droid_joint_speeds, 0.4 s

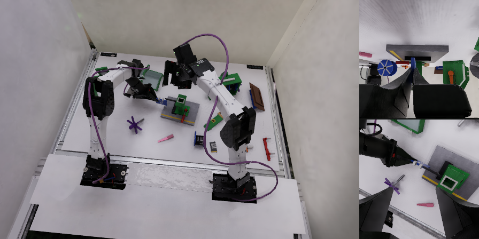R joints 36 116 120 -54 -5 33, 384 29 227, 45 46 -77, 21 -89 -41, 78. L joints -10 129 102 -65 30 -89, 398 123 63, -11 -48 -87, 98 -18 -3, 6. Camera -161 -50 922, 47 3 -88, 10 -99 2

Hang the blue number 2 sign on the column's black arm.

[0.00, 0.00, 0.00, 0.00, 0.00, 0.00, 0.11, 0.00, 0.00, -0.01, 0.00, 0.00, 0.00, 1.00]
